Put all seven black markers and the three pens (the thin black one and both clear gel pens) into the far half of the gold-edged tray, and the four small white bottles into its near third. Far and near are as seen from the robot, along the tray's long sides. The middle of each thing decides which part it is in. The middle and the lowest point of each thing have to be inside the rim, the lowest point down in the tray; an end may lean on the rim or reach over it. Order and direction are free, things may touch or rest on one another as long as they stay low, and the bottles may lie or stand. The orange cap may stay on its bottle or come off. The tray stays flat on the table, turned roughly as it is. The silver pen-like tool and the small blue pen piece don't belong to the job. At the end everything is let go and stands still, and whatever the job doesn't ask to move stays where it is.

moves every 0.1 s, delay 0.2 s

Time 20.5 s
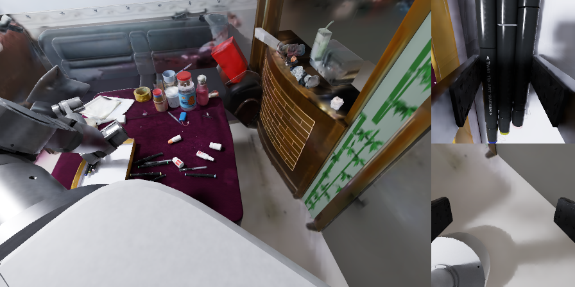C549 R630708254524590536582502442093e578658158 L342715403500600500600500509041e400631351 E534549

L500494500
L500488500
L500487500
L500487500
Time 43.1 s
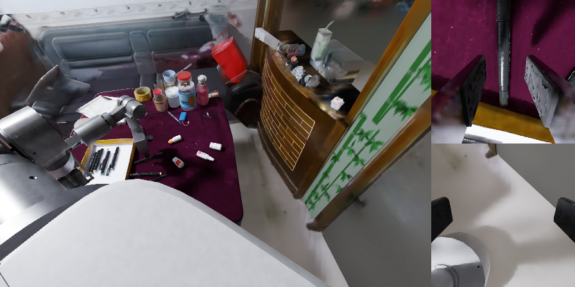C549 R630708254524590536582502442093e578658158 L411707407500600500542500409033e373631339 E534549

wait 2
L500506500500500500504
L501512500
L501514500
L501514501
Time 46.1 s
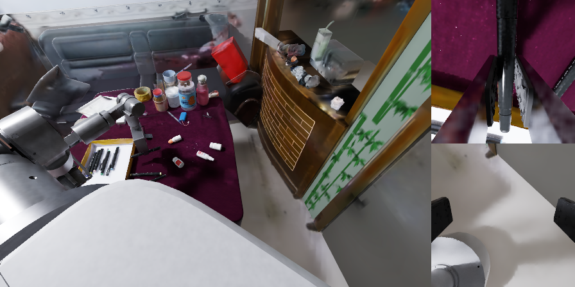C549 R630708254524590536582502442093e578658158 L411704407500600500542500409013e373630340 E534549

L496499504501496500490e501502499
L485495512502486500490e504505496
L471492518504473500504e509510493
L459491518504463500500e513514489
L450495510503457499490e517517488
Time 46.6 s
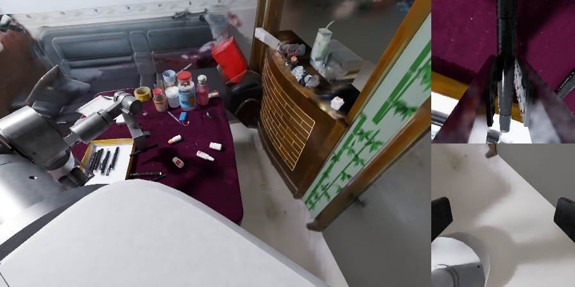C549 R630708254524590536582502442093e578658158 L404702412500600504561503421013e375632338 E534549

L447500498501454498490e519518486
L451506485498455498504e520516487
L460511478497460498500e518514489
L471512477497469498490e515512490
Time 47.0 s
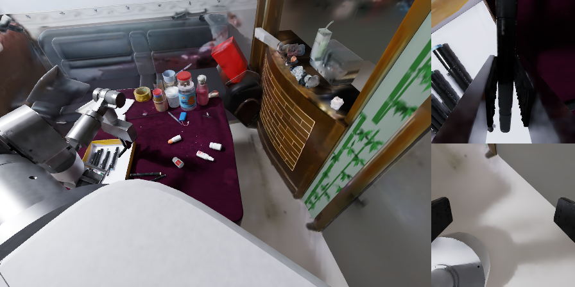C549 R630708254524590536582502442093e578658158 L382701412498600504597503478013e381638333 E534549

L485508484498481498490e510507494
L496503494499493499504e504503498
hold
L500500500500500500490
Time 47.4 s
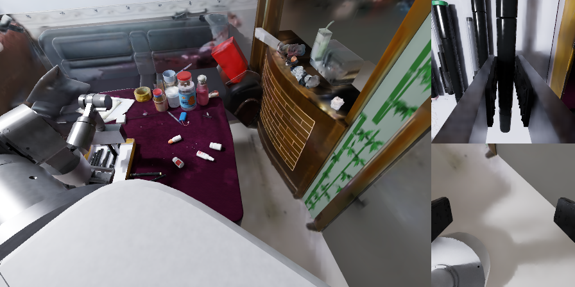C549 R630708254524590536582502442093e578658158 L373705405500600501600500509013e386642330 E534549

hold
L500500500500500500504
L500506499
L500513499500500500490
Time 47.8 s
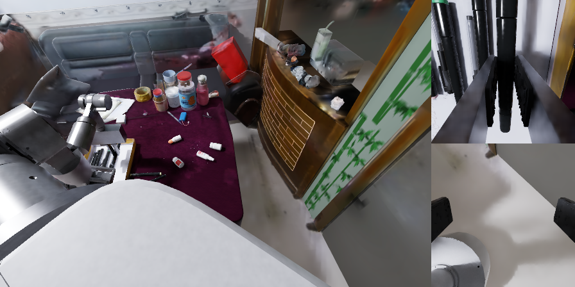C549 R630708254524590536582502442093e578658158 L374705405500600501600500509013e386642330 E534549

L500514500
L500513499500500500504
L500511499
L500509499500500500490
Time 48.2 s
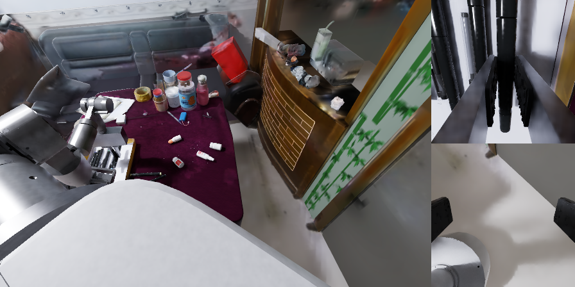C549 R630708254524590536582502442093e578658158 L374710405500600501600500509013e387643329 E534549

L500508499
L500508500500501500504
L500508500
L500506500500500500490
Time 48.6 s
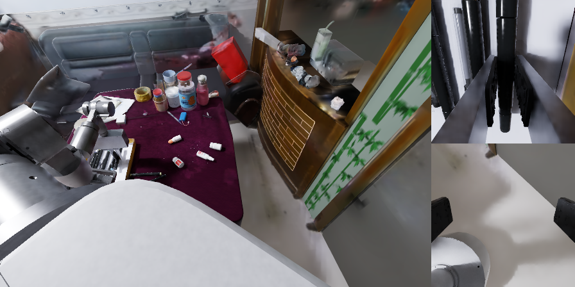C549 R630708254524590536582502442093e578658158 L374713405500600501600500509013e387643329 E534549

L500505500
L500505500500500500504
L501502500500500500514
L500500500500500500509
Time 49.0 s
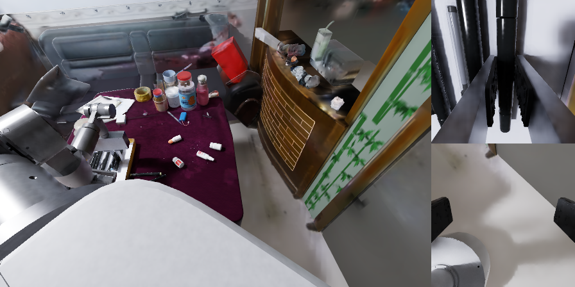C549 R630708254524590536582502442093e578658158 L374716405500600500600500509013e387643328 E534549

L500494500
L500488500
L500487500
L500489501
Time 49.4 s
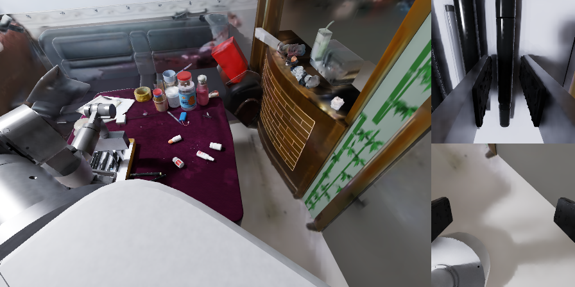C549 R630708254524590536582502442093e578658158 L374714404500600500600500508023e387643328 E534549

L500495500
hold
hold
hold
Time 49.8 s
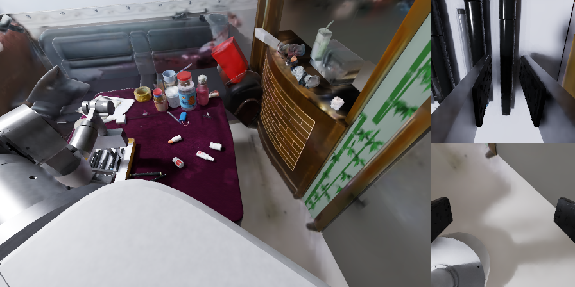C549 R630708254524590536582502442093e578658158 L373711405500600500600500508023e386643329 E534549

L500496505501503501500e496498501
L500488515504513503500e486494501
L504480525507525506500e475489500
L515476527508535509500e466484501
L530479520506545509500e460478502
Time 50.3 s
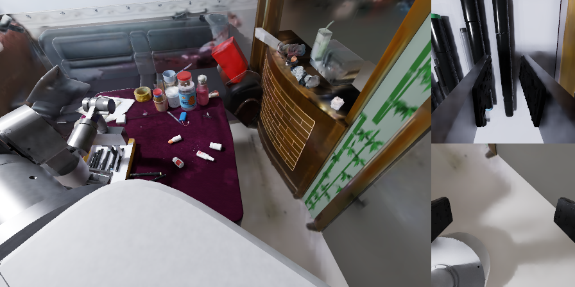C549 R630708254524590536582502442093e578658158 L375706411496600506599505489023e380639330 E534549

L545489504502550508500e458474504
L554500481498552506500e460471504
L556511457494551503500e464470504
L551518438490546501500e470471506
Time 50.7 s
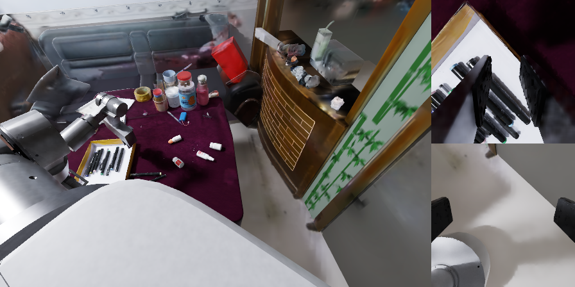C549 R630708254524590536582502442093e578658158 L394700413494599516564516425023e365630331 E534549

L539520430488539501500e477475507
L525516438489529500500e484481505
L512509461493517499500e490488502
L503503485498506499500e496495500
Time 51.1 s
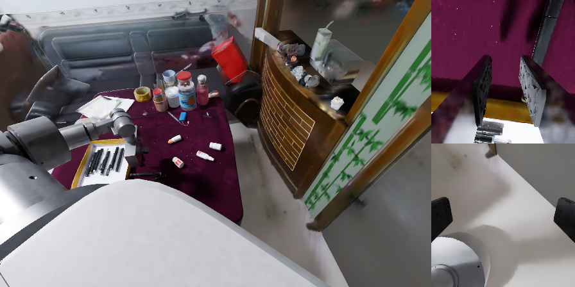C549 R630708254524590536582502442093e578658158 L412708385499600502510502401023e355620333 E534549

L501500497
L500500500
hold
hold
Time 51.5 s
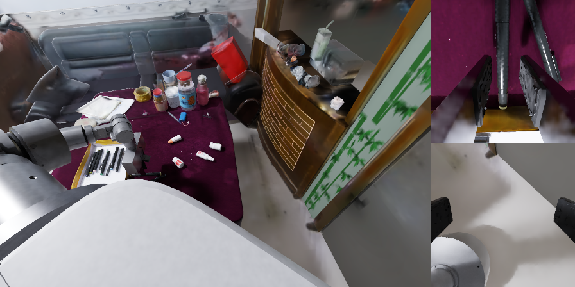C549 R630708254524590536582502442093e578658158 L413708382500600500504500400023e353618333 E534549

L501506500500500500513
L501512501500500500513
L500513501
L500511502
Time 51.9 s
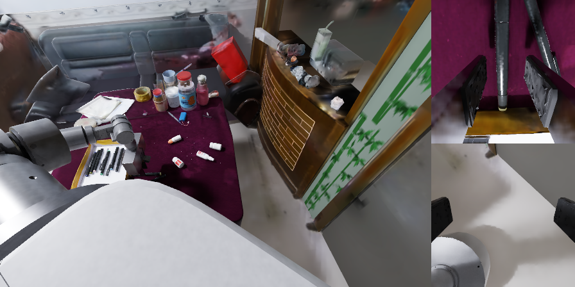C549 R630708254524590536582502442093e578658158 L413711382500600500504500400036e353619333 E534549

L500512501
L500513500
L500510500
L500506501
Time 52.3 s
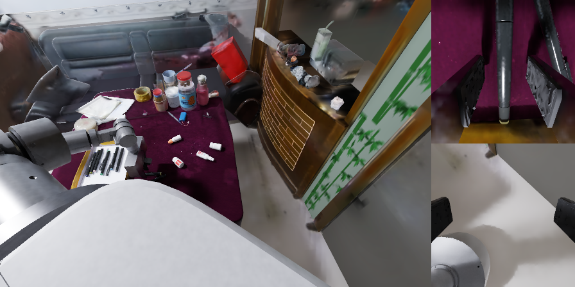C549 R630708254524590536582502442093e578658158 L413716382500600500505500400036e355621332 E534549

L500503500500500500472
L500501500500500500472
L500501500500500500490
L500501501500500500495
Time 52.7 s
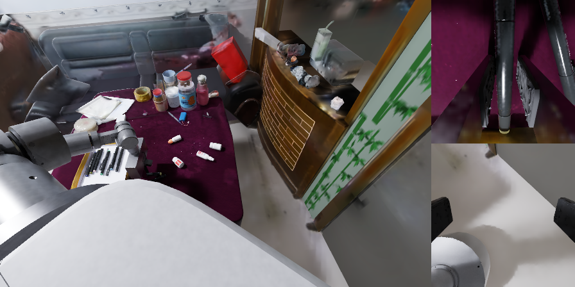C549 R630708254524590536582502442093e578658158 L413717382500600500504500400013e355622332 E534549

L499494500
L498488500
L498493500
L499493500
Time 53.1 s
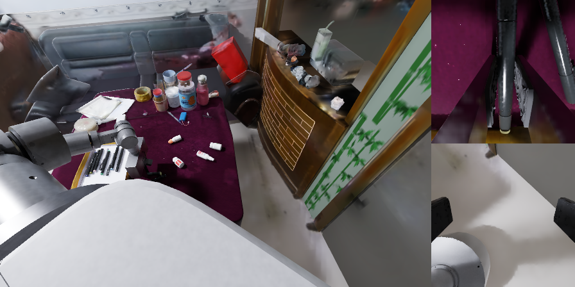C549 R630708254524590536582502442093e578658158 L413715383501600500504500400013e355621332 E534549

L500488500
L499486500
L499487500
L500487500e500499500
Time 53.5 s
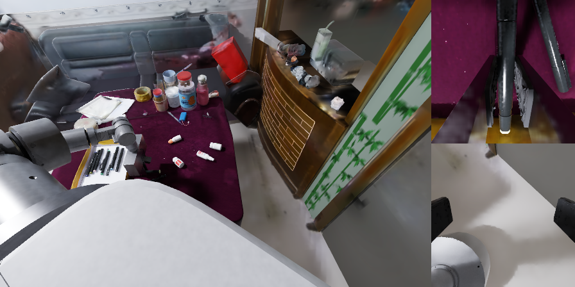C549 R630708254524590536582502442093e578658158 L413711383501600500504500400013e353619333 E534549

L500486500e500500500
L500489500
L500496500
hold
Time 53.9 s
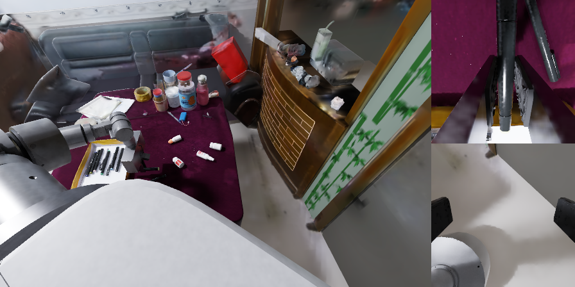C549 R630708254524590536582502442093e578658158 L413705383501600500504500400013e353618333 E534549

hold
hold
L498498508501498501490e502502501
L494492529506492501490e507508500
L487484554511484500504e512515497
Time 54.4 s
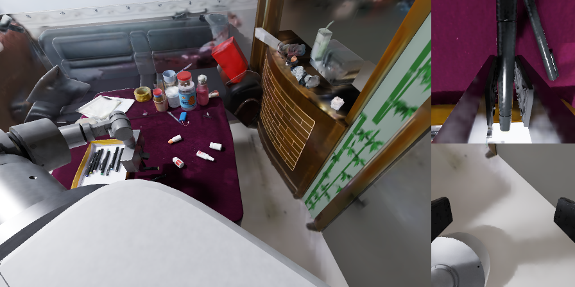C549 R630708254524590536582502442093e578658158 L412705383500600501505501400013e354619333 E534549

L477476570514476500500e520521497
L466470574515469499490e528526498
L456470565514463498490e535530498
L449476550511458496504e543531500
